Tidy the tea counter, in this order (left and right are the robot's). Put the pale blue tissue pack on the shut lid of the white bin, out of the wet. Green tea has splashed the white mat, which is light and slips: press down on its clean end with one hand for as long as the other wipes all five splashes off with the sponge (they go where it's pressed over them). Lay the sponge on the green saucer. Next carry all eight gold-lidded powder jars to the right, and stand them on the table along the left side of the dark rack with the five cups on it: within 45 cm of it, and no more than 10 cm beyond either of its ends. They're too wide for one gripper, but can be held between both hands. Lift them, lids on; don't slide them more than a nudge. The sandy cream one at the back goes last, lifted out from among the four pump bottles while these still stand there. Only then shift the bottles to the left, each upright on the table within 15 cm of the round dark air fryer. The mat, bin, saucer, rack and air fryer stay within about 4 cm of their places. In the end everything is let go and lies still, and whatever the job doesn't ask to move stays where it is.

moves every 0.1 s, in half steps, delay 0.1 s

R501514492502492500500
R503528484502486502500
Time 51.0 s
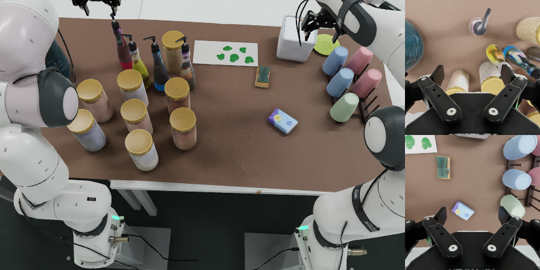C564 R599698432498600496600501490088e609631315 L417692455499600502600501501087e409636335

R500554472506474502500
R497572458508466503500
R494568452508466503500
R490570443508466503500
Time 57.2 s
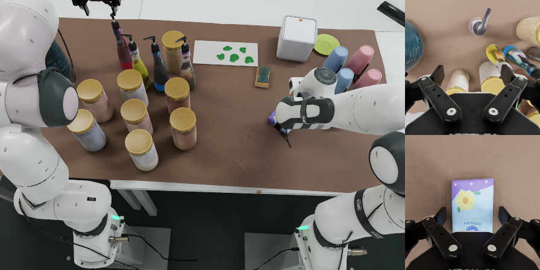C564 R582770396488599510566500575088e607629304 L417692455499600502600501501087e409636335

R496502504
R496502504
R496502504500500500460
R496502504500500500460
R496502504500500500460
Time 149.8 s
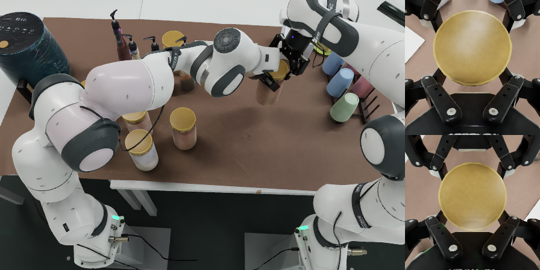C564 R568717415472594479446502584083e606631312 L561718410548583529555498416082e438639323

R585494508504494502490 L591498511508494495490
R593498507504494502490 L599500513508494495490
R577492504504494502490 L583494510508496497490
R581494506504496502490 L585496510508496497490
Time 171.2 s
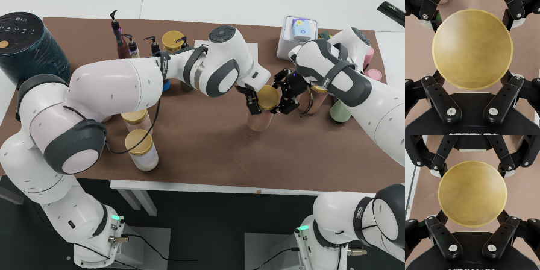C564 R560726390449586496496503600083e604630279 L551725389540592499503498400082e432636321

R573482487504504502490 L581480488
R575482486504504502490 L583482488
R577484488504504502490 L585482490
R585484488504504502490 L593482489
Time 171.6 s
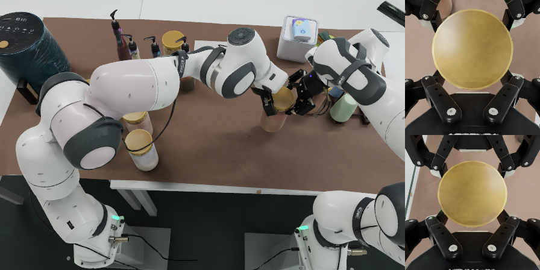C564 R573726389449586496496502600083e605630278 L564726388541591500503498400082e440640325

R569484487504504502490 L577482490
R571486489504504502490 L579486490
R575488488506504502490 L584488492
R583490490506504502490 L592490491
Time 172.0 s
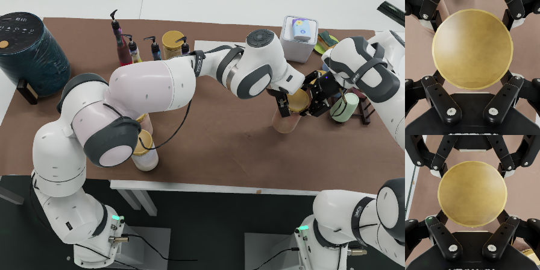C564 R585727388449586496496502600083e606630278 L576727388541591499503498400082e448646329

R568490491504504502490 L576488492
R570496495504504502490 L578494496
R570500499 L580500500502500504490
R578504502 L586504502
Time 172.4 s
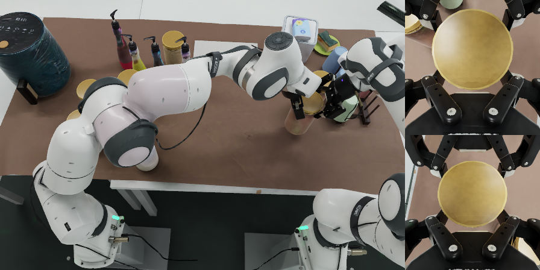C564 R597728387449586497497502600083e607630278 L588728386541591499502499400082e456654332

R562502503 L571502505
R563512507 L573510507
R565518511 L573518511
R553514514 L563514513
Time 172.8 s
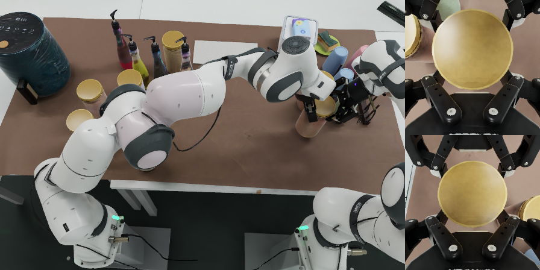C564 R608732386449586497498502600083e608629281 L599732386541591499501498400082e465663334

R539520515 L547520515
R521524516 L531524516
R505518514506498502490 L515518515
R497508512506498502490 L505508512504496502490
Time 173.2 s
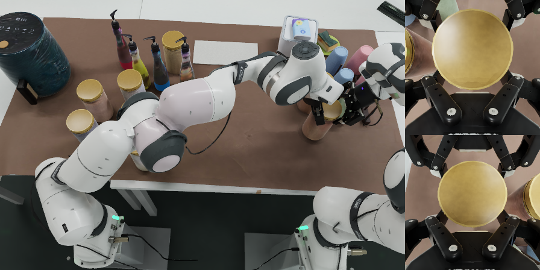C564 R615738386449586497499503600083e610629287 L606738386541591498501498400082e471673336

R493502511506498502490 L501500510506496502490
R489498509506500502490 L499496508506498502490
R489498509506500504490 L497496508506498502490
R488502507506500504490 L497502508506498502490
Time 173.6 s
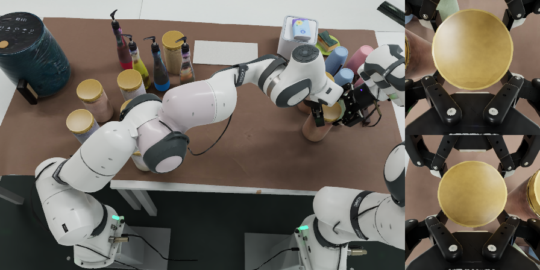C564 R616741387449586496498503600083e611629289 L607741386541591498501497400082e472676336

R488502507506500504490 L497502508506498502490
R488502507506500504490 L497502508506498502490
R486502507506500504490 L497502508506498502490
R486502507506500504490 L497502508506498502490
R488502507506500504490 L492500507
R490500505 L488500505
R498500504 L478500504
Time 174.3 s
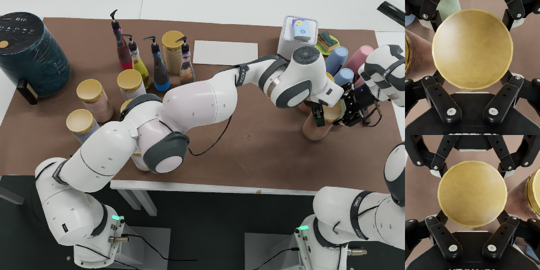C564 R617741387450586497497501600083e611629289 L607741387541591500502499400082e472676336

R504500504 L470500502
R514500503502502504514 L458500503500500504514
R522498504502502502505 L448498504500500504505
R526492504502504502505 L444492502500500506505
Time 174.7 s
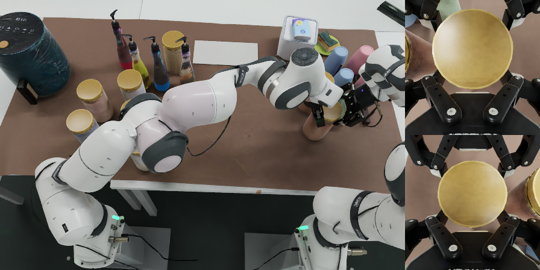C564 R617741387449586498497501600085e611629289 L607741387542591501502500400085e471674336

R528486504 L444482504500502506500
R520470501 L452454508
R514456497 L457434509
R510434493 L461416511
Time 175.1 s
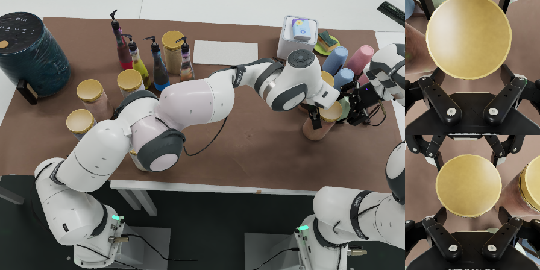C564 R620740389449586500499499600088e612629289 L605741386542591501503499400087e469671336

R509416487 L461404509
R509414481 L463408509500502506500
R508416477 L467414511
R508438471494502496500 L471436512
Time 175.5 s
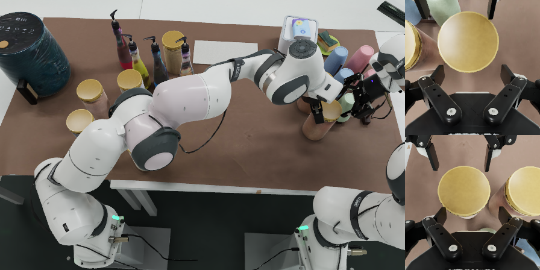C564 R620731391447585501497498600088e612629289 L603731385542591501502500400087e467667335

R510460469494502496500 L475458514
R510478467494502496500 L475474516
R510486467494502496500 L477480516
R510488469492502497500 L477480516
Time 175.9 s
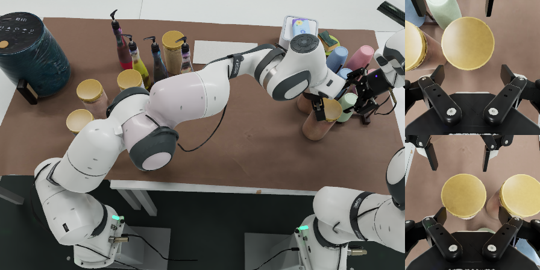C564 R620726392447585501497497600088e611629286 L603727385542591501501500400087e466666334

R510488469492502497500 L477480516
R508488473496502496500 L479480514
R505488484 L484482507
R501492490 L492490501
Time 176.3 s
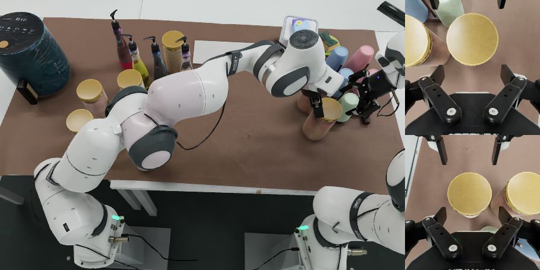C564 R621725389448585499498500600088e611629285 L600725387540592501502500400087e466665335

R500498494 L498496498
R498506496 L500502496
R498508498 L502506498
R498508498 L500506500
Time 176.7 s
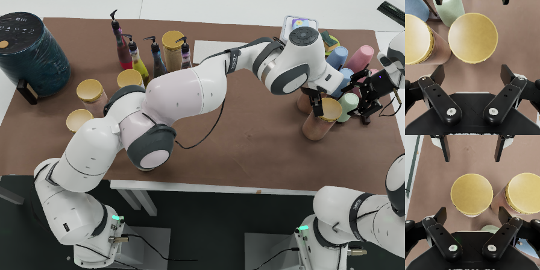C564 R621724388448586499498500600088e610629283 L600724387540592501502500400087e465664335

R500506502 L500506500
R500502504 L500506500
R502502504 L500504500
R502502506
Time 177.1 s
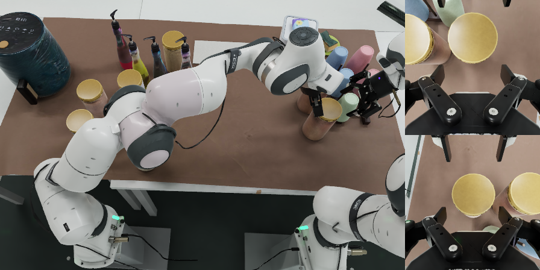C564 R621725387448585499498501600088e610629283 L600724387540592501502500400087e465664335

R502502506
R500502504
hold
hold
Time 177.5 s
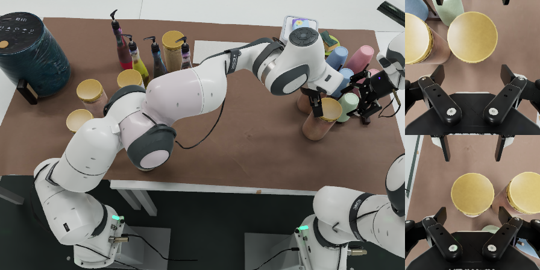C564 R621725388448586499498500600088e610629283 L599724387539592501502500400087e465664335

hold
R481494511500498502495 L480496505500500500495
R461488521500498502495 L461490511500498498495
R434486531498496504495 L433482517
R413482543498498506500 L409474517
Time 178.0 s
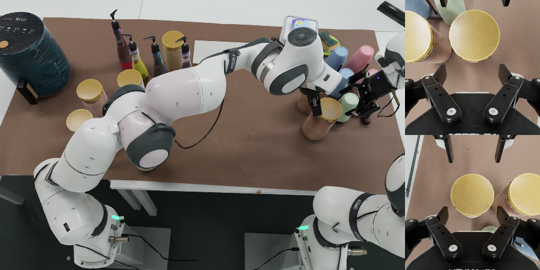C564 R620725388449586498497500600083e610629283 L598725389540592501503500400082e464663335

R398480552499500508500 L393468512
R423482544501502508500 L414474500
R423486544499502510500 L413476494496504498500
R419490544499502512500 L413478492496504496500
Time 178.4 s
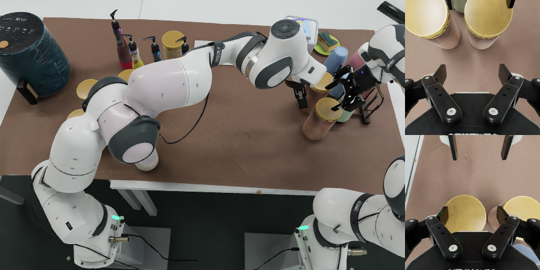C564 R608723392449586497494500600083e609629284 L586721393539592504505502400082e455654334

R405494549499502512500 L407480495496504496500
R419498546497502510500 L421482496496504496500
R415502546497500510500 L417480494496504494500
R409502549497500510500 L413478494496502494500
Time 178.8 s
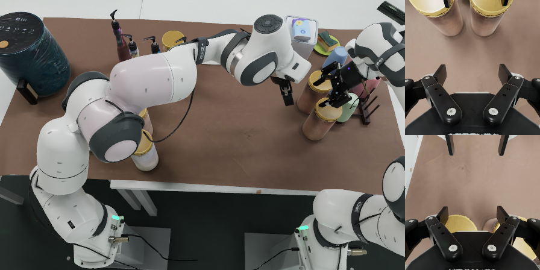C564 R598723395447585497494499600083e609629285 L574719395538592504504502400082e447647331

R400504554497500512500 L406476497496502494500
R415502548497502510500 L421478494496502494500
R413504547495502510500 L417478494496502494500
R409504549495502512500 L415478492496502494500
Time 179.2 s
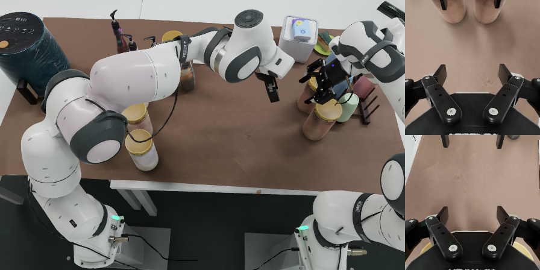C564 R587724399446584497492499600083e609629289 L562717397538592503505501400082e439641328

R398506552495500512500 L407478495497502492500
R413506545495500510500 L423480494497502492500
R409506545495500510500 L419478494497502492500
R405506543495502512500 L415478492498502494500
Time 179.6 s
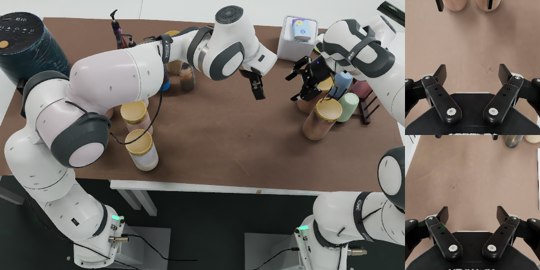C564 R576726403444583496491499600083e609629293 L551716398538592503505501400082e432637324

R395506546497502512500 L407478495498502494500
R411506539497502510500 L423480494498502494500
R406506535495502510500 L419478492497502492500
R400504534495502510500 L413478490497502492500
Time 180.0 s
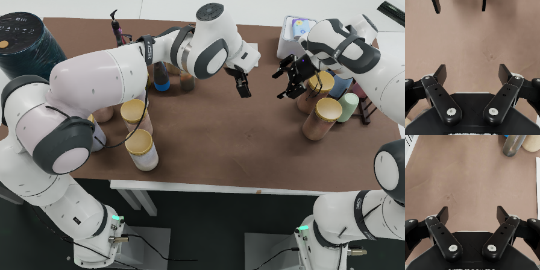C564 R564727406443582495490499599083e608629298 L539714399538592503505501400082e425634319

R388504532495502512500 L403478493497502492500
R404502529495502510500 L419480492498502494500
R402504525495500510500 L417478488496502494500
R397502524495502510500 L415478486495502492500
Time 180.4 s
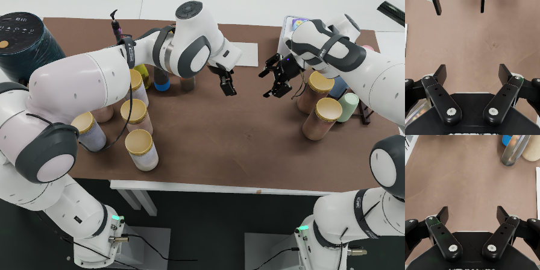C564 R553728408442581495489499599083e606629302 L527713400538592504506502400082e419631313

R387502522495502510500 L407478487495502492500
R403502521495502510500 L423478488495502492500
R399502516495502510500 L421478484497502492500
R397500514495502510500 L418478482497502492500
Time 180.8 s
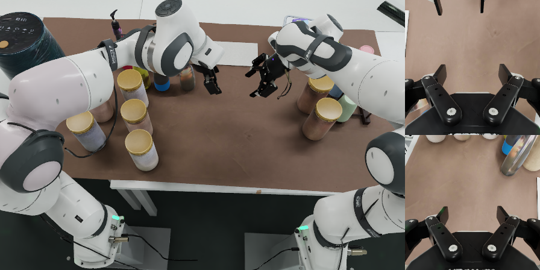C564 R541729409441580494488498599083e605630305 L515712400538592504507501400082e413630308

R386500510493502511500 L408478483497502492500
R403500511493502511500 L425478484495502490500
R398500508493504511500 L422478482495504490500
R394500506495504510500 L420480482497504490500
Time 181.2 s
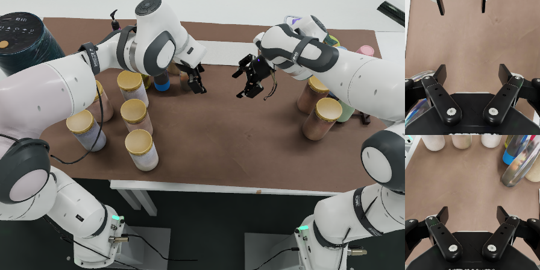C564 R529730408440580493487498599083e603630308 L502711400538592504508501400082e408630302

R384498501495504508500 L412482482497502490500
R400498501495502508500 L430482481497502490500
R398496498493502509500 L428482479497502490500
R397496496493504509500 L424484478497504490500
